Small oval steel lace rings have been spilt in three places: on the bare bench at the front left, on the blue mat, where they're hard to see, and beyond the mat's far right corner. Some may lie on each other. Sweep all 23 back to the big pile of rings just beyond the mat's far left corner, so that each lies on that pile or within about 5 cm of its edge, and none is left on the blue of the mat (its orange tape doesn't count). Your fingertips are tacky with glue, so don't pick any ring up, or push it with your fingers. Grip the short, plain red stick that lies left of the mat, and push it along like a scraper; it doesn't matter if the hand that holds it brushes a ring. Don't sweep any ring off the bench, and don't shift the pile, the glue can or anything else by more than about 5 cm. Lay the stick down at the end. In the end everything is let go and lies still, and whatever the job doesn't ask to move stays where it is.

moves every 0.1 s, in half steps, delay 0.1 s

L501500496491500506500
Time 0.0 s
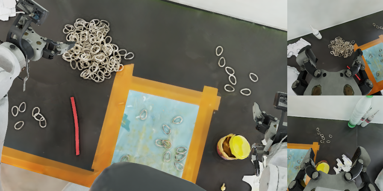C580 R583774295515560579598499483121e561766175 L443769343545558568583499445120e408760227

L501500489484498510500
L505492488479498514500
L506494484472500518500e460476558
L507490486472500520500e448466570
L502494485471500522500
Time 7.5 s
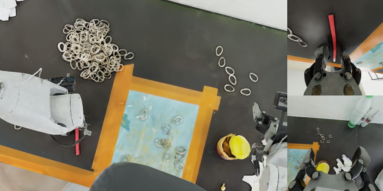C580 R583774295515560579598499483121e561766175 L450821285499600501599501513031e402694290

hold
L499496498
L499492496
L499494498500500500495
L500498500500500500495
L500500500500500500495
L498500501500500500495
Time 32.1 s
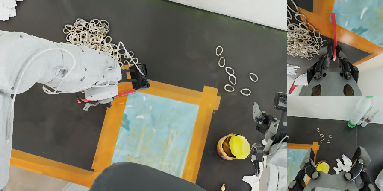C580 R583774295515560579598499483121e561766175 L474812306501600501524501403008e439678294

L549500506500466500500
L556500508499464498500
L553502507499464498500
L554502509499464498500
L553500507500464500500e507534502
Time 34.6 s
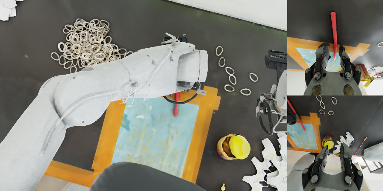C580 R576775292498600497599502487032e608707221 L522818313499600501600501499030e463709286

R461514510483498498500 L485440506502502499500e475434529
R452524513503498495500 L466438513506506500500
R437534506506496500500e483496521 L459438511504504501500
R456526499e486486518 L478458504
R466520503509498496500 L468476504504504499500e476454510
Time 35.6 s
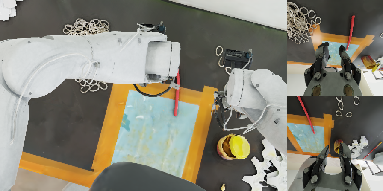C580 R554786297501600509599500489031e600704233 L504800317500600508600501493030e445686294

R432536499520496499500e486534510 L427484513508506500500e455450502
R452526498512498499500 L449490509504504501500
R453528496512498499500 L451490511504504499500
R447534504518498499500 L440486509506506498500
R432540499519496501500 L427484513508506500500
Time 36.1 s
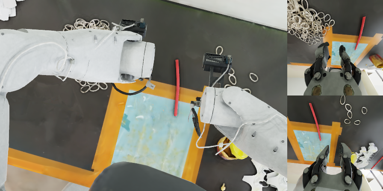C580 R542793299503597524599500490031e598709235 L490797319501599513599500489030e436679295

R456528497512498499500e468440544 L453490508506504500500
R471526508519498493500e462450545 L452490506504504501500e473474493
R461534510521498494500 L440486509506506498500e460470490
R449544501517496495500 L425484515508506500500
R462534498510498497500e463508526 L451490509
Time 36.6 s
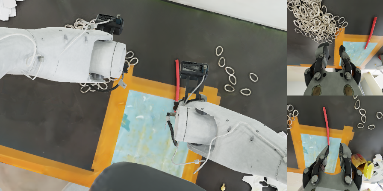C580 R528802301503591541600501491031e589707243 L473794323502598519599501483030e423672293

R478544493506498498500 L454490506504504499500
R482556503508500498500 L440486509506506498500
R476570496506500498500 L426486511506504498500
R481550492e472522512 L453490508
R492522494e481492513 L452490506504504499500e452496484
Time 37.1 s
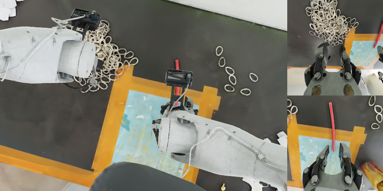C580 R522814300503589546600501491031e582713246 L461791325504597523598501480030e412667289

L440486509506506498500e440494477
R504496507 L428486509506504498500
L454490506
Re484470517 L454490506504502499500
Re478464520 L441486511506506498500
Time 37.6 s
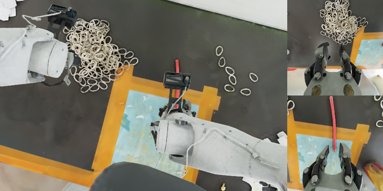C580 R522816300503589546600501491031e580712248 L447788327506596527597501476030e401665284

R503496505 L430486510506504498500
L452488506e455500470
L460490506504502499500e460504473
Re475466517 L465492507506504498500
Re472460520 L466494505
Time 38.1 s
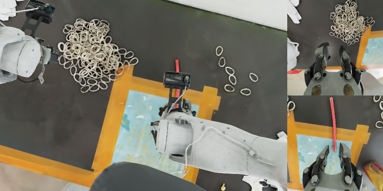C580 R521816299503589545600502491031e577708250 L433785330509594532596501472030e390663277

R506494507 L472494503
R502498501 L476494504502502499500
L481496505
Re474468513 L482496503
Re471466516 L485496504502502499500
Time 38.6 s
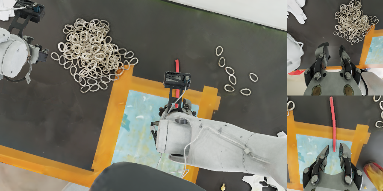C580 R522816300503589546600501491031e574704252 L428783330509594532596501470030e386663273

R505496505 L485496504
L485498504
L488498503
Re482480509 L493498504e490506492
Re481482507 L497500503e490506494
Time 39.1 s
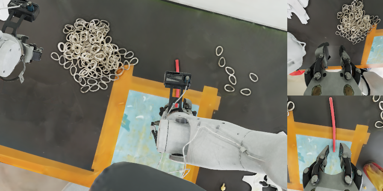C580 R522815300503589546600501491031e572701254 L425783331510594533595501470030e385662272

hold
hold
hold
hold
hold
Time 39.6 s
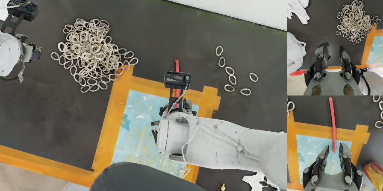C580 R522815300504589546600500492031e570699254 L425783331510594533595501470030e384663271

hold
hold
hold
R497502505500498500500
R494504510
R497504511
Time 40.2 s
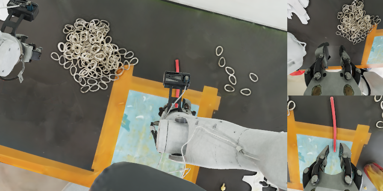C580 R522815301503589546600501492031e569699255 L425783331510594533595501470030e384663271

R500506506
R500510500e486496504
R499514496e485496504
R502510499
R503506503
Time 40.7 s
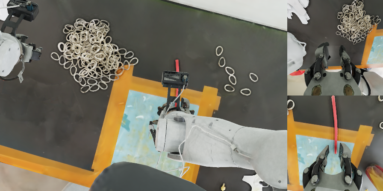C580 R521817301503589546600500493031e567699256 L425783331510594533595501470030e384663271

R502508501
R500510500
R499512498
R499512498
R499512498e488500503
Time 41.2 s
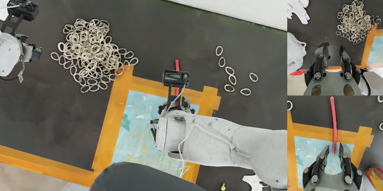C580 R522819302503588547600500492031e566700256 L425783331510594533595501470030e384663271

R499510496e488500503
R499508498
R502508501
R501510502
R499512498
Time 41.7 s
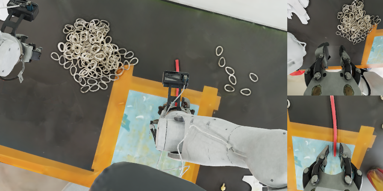C580 R522820302503588547600500492031e564700256 L425783331510594533595501470030e384663271

R499510498
R500500500
R500500500
hold
hold
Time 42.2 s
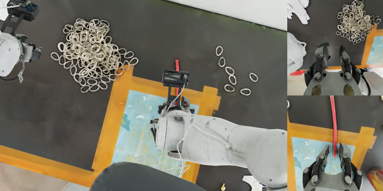C580 R522820303503588547600500493031e564700256 L425783331510594533595501470030e384663271

R500498500
R500496500
hold
hold
hold
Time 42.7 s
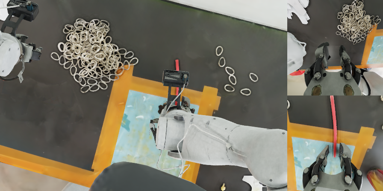C580 R522820303503588547600500493031e564700256 L425783331510594533595501470030e384663271

hold
R500498500502500499495
R500500500502500499495
R499500498500500500492
R500500500500500500492
R500500500500500500492
R500500500500500500492
